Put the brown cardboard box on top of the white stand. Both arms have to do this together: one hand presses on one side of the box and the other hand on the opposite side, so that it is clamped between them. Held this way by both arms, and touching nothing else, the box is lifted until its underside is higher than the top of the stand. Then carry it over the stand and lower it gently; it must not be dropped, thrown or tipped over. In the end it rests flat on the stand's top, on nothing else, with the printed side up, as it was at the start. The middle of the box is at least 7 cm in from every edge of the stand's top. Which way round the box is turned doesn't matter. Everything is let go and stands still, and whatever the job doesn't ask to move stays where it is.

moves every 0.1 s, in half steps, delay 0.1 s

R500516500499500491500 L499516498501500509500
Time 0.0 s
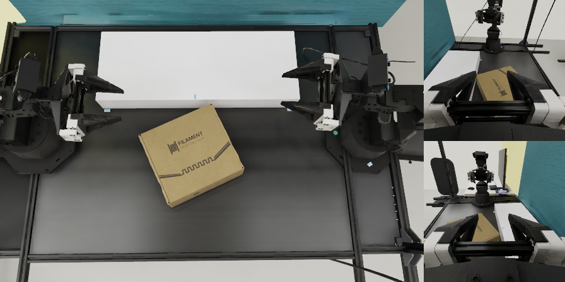C575 R540649319400501510510498600057 L457652311599512501502496400056

R498534501499500482500 L497532499499500519500
R495554503496502470500 L496552500499500531500
R492566502496502461500 L497562499500502537500
R486568504496500456500 L499562494498502540500
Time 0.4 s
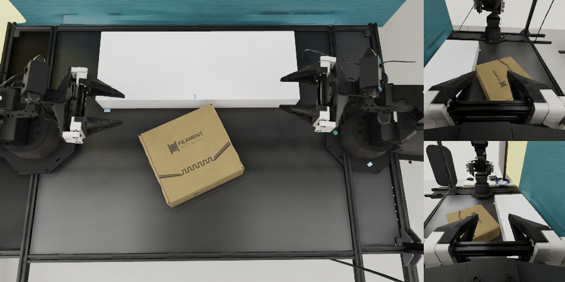C575 R540656319401513510509498600057 L456660311597525501502495400056

R481558504496500456500 L501556490496504541500
R477556504500498456500 L502548480492504539500
R477548504503496457500 L505544472490504538500
R476546502506494458500 L504542463487502537500
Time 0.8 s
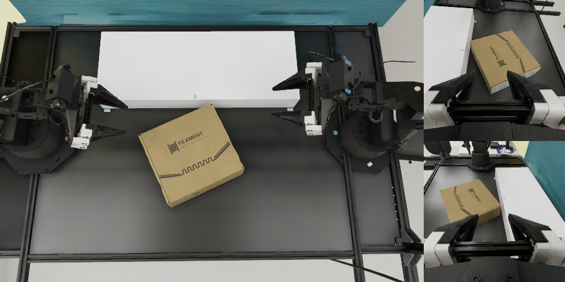C575 R538668319409540508507495600057 L454672309587550497501492400056

R475544505504492459500 L505540460488502539500
R473540502506488462500 L504536459490498538500
R472540500504486463500 L503536457491496537500
R471538494503480466500 L502534455496492537500
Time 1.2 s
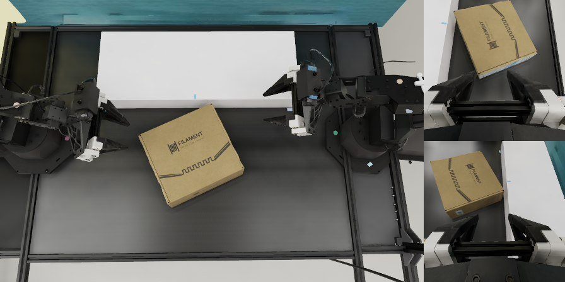C575 R535677319422562505498490599057 L454681301571570492505484401056

R472538491502478467500 L502534455500488537500
R470536487498476469500 L505528453506482531500
R469532486496474472500 L508526454511478528500
R476516491495484484500 L511508471511486515500
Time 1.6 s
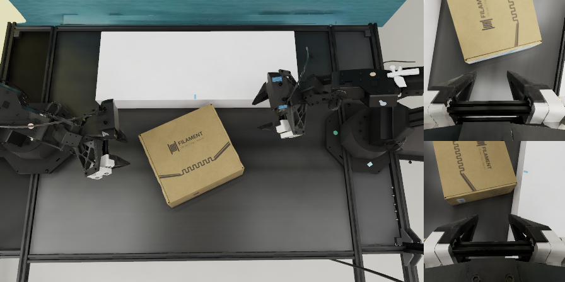C575 R531685316438578494478490597057 L452689293553585498520486403056

R478510494493488488500 L513504474511486507500
R476508491494486490500 L518498476513480502500
R476508491495484491500 L515500470513482502500
R480504493494488494500 L514498476512490500500
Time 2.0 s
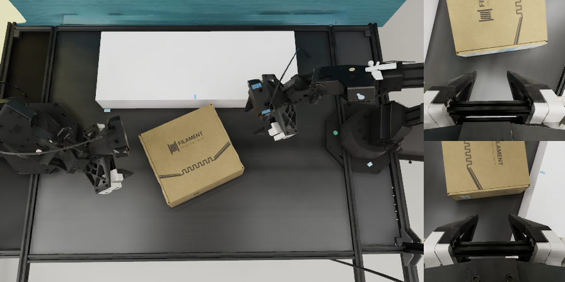C575 R528690314447584486467495594057 L453692288546588510532494405056

R485500495495492496500 L515494482509490495500
R487496498495496499500 L514492485508490493500
R489496497496494500500 L514490485506492494500
R487494501496496500500 L514488485506492494500
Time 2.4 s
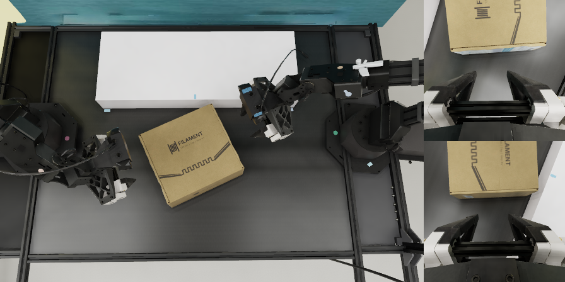C575 R526692312452586480460499592057 L454694284545588518538499407056

R487494498497496499500 L515486487505494493500
R486492499 L512488489505494493500
R488492500498496501500 L512488489503496494500
R491492501 L510488494501498495500
